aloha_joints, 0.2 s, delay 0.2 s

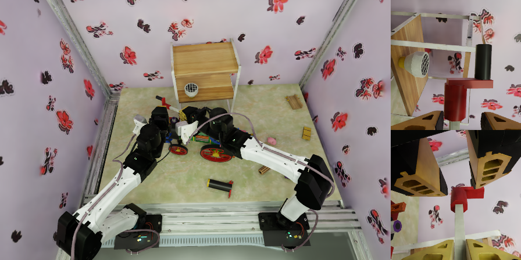R joints 50 94 75 13 -2 -75, 342 102 325, 61 78 -12, 28 -8 96, 7. L joints -33 60 47 9 -24 -95, 351 168 328, 99 -13 -8, 9 4 100, 29. Camera -129 44 961, 53 1 -85, -1 -100 -2
[-0.576, 1.055, 0.824, 0.154, -0.410, -1.657, 0.32, 0.867, 1.643, 1.306, 0.231, -0.039, -1.308, 0.08]

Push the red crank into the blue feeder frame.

[-0.632, 0.973, 0.773, 0.104, -0.478, -1.673, 0.32, 0.867, 1.643, 1.306, 0.230, -0.039, -1.308, 0.00]
